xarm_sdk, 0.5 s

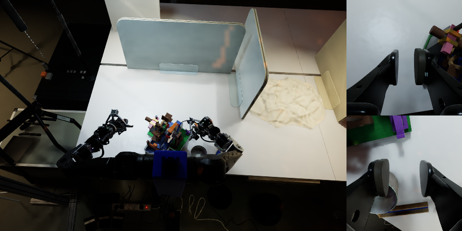R 327 -143 92, 12 16 -98, 74 -67 -2, 40. L 319 271 238, 67 -19 -72, -9 -98 17, 21. Camera -200 -13 1278, 48 1 -88, 4 -100 1
right.set_servo_cartesian([326.8, -143.4, 91.8, -179.0, -11.7, 47.8])
right.set_gripper_position(407)
left.set_servo_cartesian([319.3, 270.9, 238.4, 166.7, -42.6, 3.8])
left.set_gripper_position(214)

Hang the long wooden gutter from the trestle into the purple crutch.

right.set_servo_cartesian([293.1, -210.1, 78.1, -177.2, -6.8, 13.3])
right.set_gripper_position(418)
left.set_servo_cartesian([319.2, 270.8, 238.4, 166.7, -42.6, 3.8])
left.set_gripper_position(218)
